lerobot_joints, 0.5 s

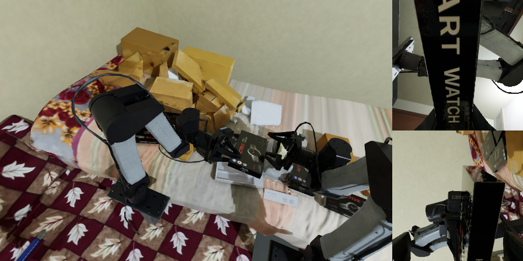R joints 5 103 27 73 -78 102, 288 -89 249, 11 99 -1, -27 2 -96, 80. L joints -27 95 21 73 73 -109, 184 1 268, -18 -98 0, 32 -6 95, 20. Camera -140 9 755, 60 23 -77, 37 -93 1
{"right_j1.pos": 5.2, "right_j2.pos": 103.4, "right_j3.pos": 26.7, "right_j4.pos": 72.7, "right_j5.pos": -78.4, "right_j6.pos": 101.8, "right_grip.pos": 82, "left_j1.pos": -27.4, "left_j2.pos": 94.8, "left_j3.pos": 21.1, "left_j4.pos": 73.4, "left_j5.pos": 72.8, "left_j6.pos": -108.6, "left_grip.pos": 20}

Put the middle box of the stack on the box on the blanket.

{"right_j1.pos": 5.8, "right_j2.pos": 103.7, "right_j3.pos": 27.1, "right_j4.pos": 73.4, "right_j5.pos": -74.3, "right_j6.pos": 102.5, "right_grip.pos": 82, "left_j1.pos": -29.0, "left_j2.pos": 94.2, "left_j3.pos": 22.9, "left_j4.pos": 73.3, "left_j5.pos": 71.8, "left_j6.pos": -107.2, "left_grip.pos": 0}
